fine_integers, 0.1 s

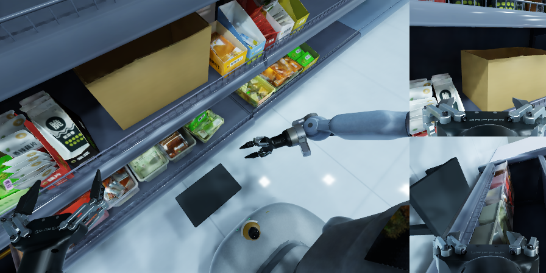R 373 -180 -206, 44 81 -39, 34 26 91, 83. L 468 275 196, 86 -46 -21, -47 -88 -1, 103. Camera 231 147 537, 37 -30 -88, -63 -78 0
37337,-18033,-20627,8200,23462,16183,8339,46754,27479,19605,21681,-5461,17517,10250

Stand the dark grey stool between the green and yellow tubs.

36417,-17900,-23511,6705,24147,15176,8985,46752,27476,19600,21684,-5471,17512,10335
